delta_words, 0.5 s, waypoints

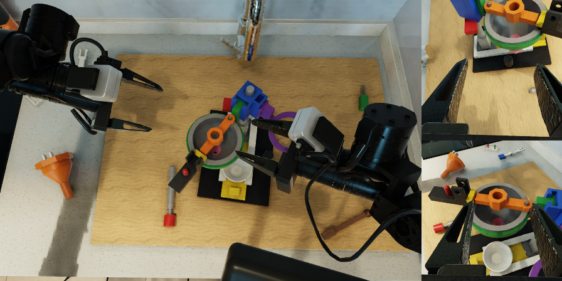R 64 478 182, -87 26 42, 44 2 90, 52. L -100 487 243, 88 47 -5, -19 24 -95, 60. Camera 706, 0 93 36, 100 0 0

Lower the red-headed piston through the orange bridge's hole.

R right 29 down 11 away 9 tipaway 5 ccw 9 tipleft 15 open 9 L left 30 down 23 near 55 tipaway 21 cw 18 tipleft 24 close 5
